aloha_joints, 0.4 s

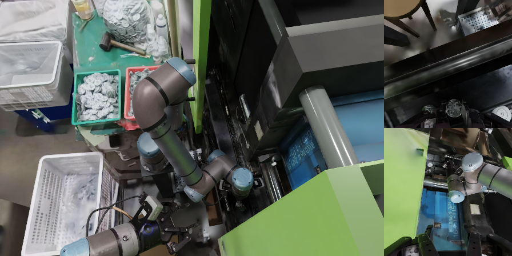R joints 171 -133 110 -102 -142 49, 116 -73 558, 84 22 -50, -26 97 0, 52. L joints 34 -85 131 -141 -86 -33, 369 32 61, 12 -4 -99, 38 93 1, 28. Camera 103 -173 1318, 8 43 -90, 98 -18 0
[0.595, -1.487, 2.291, -2.467, -1.495, -0.575, 0.32, 2.983, -2.316, 1.921, -1.779, -2.478, 0.861, 0.60]

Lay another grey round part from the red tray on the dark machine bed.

[0.592, -1.533, 2.272, -2.401, -1.495, -0.578, 0.47, 2.983, -2.316, 1.921, -1.779, -2.478, 0.861, 0.60]
